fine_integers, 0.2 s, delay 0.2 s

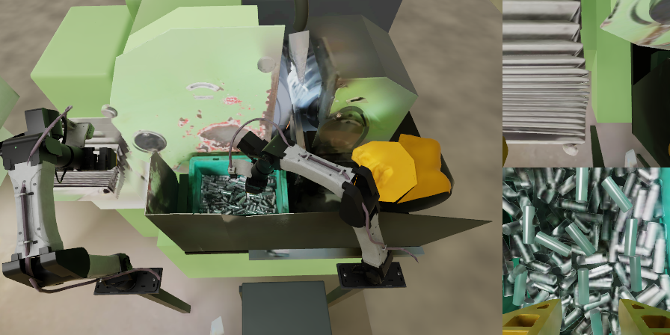R 283 -12 128, 8 31 -95, 99 -14 4, 32. L 274 444 304, 48 0 -88, 1 -100 1, 94. Camera -186 -12 973, 54 0 -84, -2 -100 -1
28334,-1197,12834,-22110,-19234,-4013,3227,27389,44433,30387,30398,124,7709,9400

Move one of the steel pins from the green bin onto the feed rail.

28222,-1774,8908,-22196,-19351,-3342,3242,27393,44433,30395,30396,125,7715,9400
